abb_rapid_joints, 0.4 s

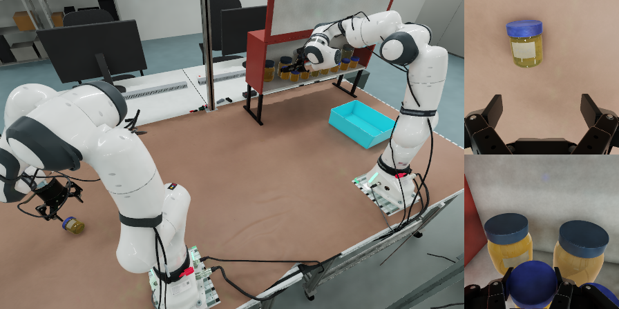R joints 18 17 -6 -103 144 178 -143, 750 -404 321, 86 21 -47, 23 -97 -1, 55. L joints 46 7 -4 -134 -2 130 6, 349 827 134, -11 -15 -98, 61 -79 5, 88. Camera -399 491 950, 66 -31 -69, -42 -91 1
T_ROB_R: MoveAbsJ [17.7,16.8,-5.7,-102.9,143.8,178.1,-143.1], vmax, fine, tool0;
T_ROB_R: g_MoveTo 55.0;
T_ROB_L: MoveAbsJ [46.4,6.6,-3.8,-134.0,-2.1,129.9,5.9], vmax, fine, tool0;
T_ROB_L: g_MoveTo 88.2;

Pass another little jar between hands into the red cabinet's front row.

T_ROB_R: MoveAbsJ [17.9,17.2,-5.8,-102.5,143.8,178.2,-143.5], vmax, fine, tool0;
T_ROB_R: g_MoveTo 14.9;
T_ROB_L: MoveAbsJ [45.8,14.7,-2.6,-129.9,2.1,133.2,2.2], vmax, fine, tool0;
T_ROB_L: g_MoveTo 87.8;
